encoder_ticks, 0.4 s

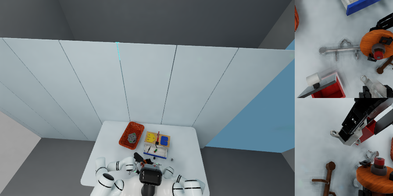R joints 8 110 -147 -92 -166 -30 -229, 250 21 56, 36 57 -74, 84 14 52, 30. L joints -29 -103 145 116 -31 -89 -46, 170 105 79, 7 -10 -99, -58 -81 4, 35. Camera -67 14 1340, 68 2 -73, 5 -100 2
2137,3299,376,1001,161,1702,-558,30,1717,871,3703,3373,1694,1033,1526,35

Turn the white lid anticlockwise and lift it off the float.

2137,3299,376,1001,161,1702,-558,1,1655,783,3717,3185,1667,1048,1555,0
